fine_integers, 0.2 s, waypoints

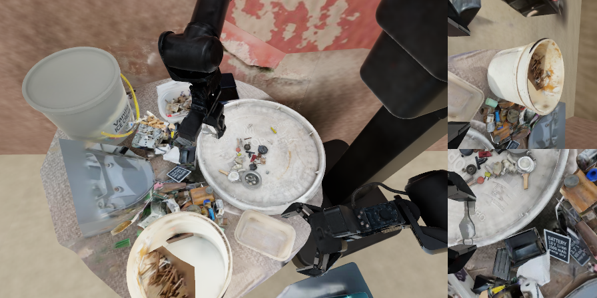R 397 -186 104, 1 -2 -100, 73 -68 2, 63. L 350 210 179, 79 -17 -59, -18 -98 4, 107. Camera 518 268 780, -18 -48 -86, -94 35 0
39729,-18560,10375,28669,12397,-20,6282,35008,20988,17926,26917,-2236,13669,10660

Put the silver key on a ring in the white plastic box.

40428,-22715,10804,28212,13082,-202,5226,35008,20988,17926,26917,-2236,13669,10660
